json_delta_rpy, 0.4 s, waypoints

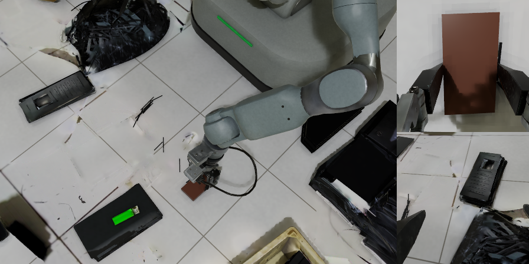R 299 -330 233, 78 23 -58, 27 -96 -2, 101. L 412 248 15, 21 0 -98, 1 -100 0, 56. Camera 787 575 1288, -34 -32 -88, -73 68 4

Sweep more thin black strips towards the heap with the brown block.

{"left": {"position": {"x": -0.9, "y": -80.8, "z": 0.6}, "rotation": {"roll": -0.4, "pitch": -0.1, "yaw": -2.0}, "grip": 0.54}}
